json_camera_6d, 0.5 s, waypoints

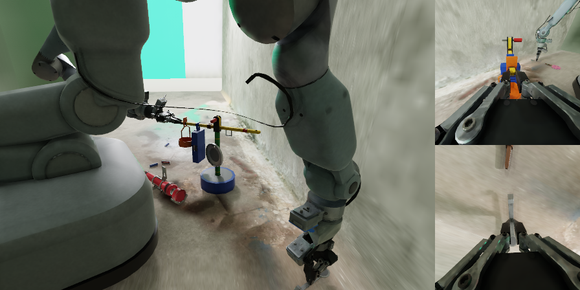R 232 340 578, 0 93 36, -52 -30 80, 9. L -163 -103 1044, 88 32 -34, -44 32 -84, 12. Camera 558, 0 -93 -36
{"right": {"position": [0.232, 0.340, 0.578], "rotation": [-0.853, 0.187, -0.487, -0.521, -0.305, 0.797], "gripper": 0.009}, "left": {"position": [-0.163, -0.103, 1.044], "rotation": [0.158, -0.891, -0.425, -0.442, 0.321, -0.838], "gripper": 0.012}}

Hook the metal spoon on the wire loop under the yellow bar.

{"right": {"position": [0.207, 0.282, 0.629], "rotation": [-0.956, 0.019, -0.294, -0.259, -0.531, 0.807], "gripper": 0.000}, "left": {"position": [-0.163, -0.103, 1.044], "rotation": [0.157, -0.891, -0.425, -0.443, 0.321, -0.837], "gripper": 0.000}}
